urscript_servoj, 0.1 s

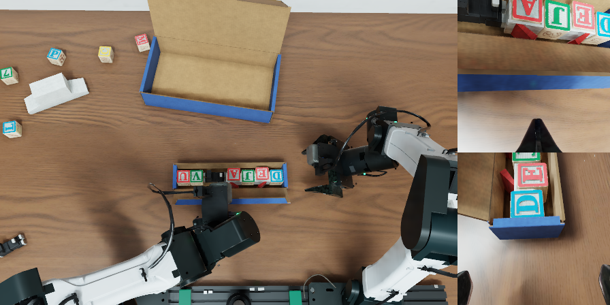R joints -8 108 55 -48 -49 -105, 281 -166 56, 0 74 -67, 100 2 2, 89. L joints -66 72 32 -19 -18 -65, 168 14 79, 47 -31 -83, 1 -94 35, 0. Camera 40 41 903, 32 -2 -95, 0 -100 2
servoj([-0.1370, 1.8922, 0.9675, -0.8292, -0.8501, -1.8400]) # right
rq_move(13) # right
servoj([-1.1559, 1.2625, 0.5550, -0.3322, -0.3141, -1.1373]) # left
rq_move(255) # left

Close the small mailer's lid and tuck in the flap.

servoj([-0.1371, 1.9016, 0.9357, -0.8178, -0.8729, -1.8477]) # right
rq_move(11) # right
servoj([-1.1590, 1.2639, 0.5451, -0.3320, -0.3222, -1.1455]) # left
